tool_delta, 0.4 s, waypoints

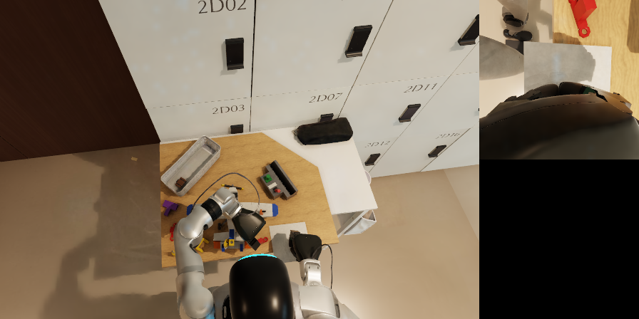R 173 1067 234, -36 92 14, -13 -20 97, 0, tips -27 81 126, -24 86 121, -56 43 54. L 16 1016 259, 1 100 0, 61 0 -79, 38, tips 8 61 131, 5 106 133, 43 42 58. Camera 1115, 0 88 47, 100 0 0

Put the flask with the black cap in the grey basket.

R500500500t500500500i500500500 L500499501501500500462t498513497i497487497
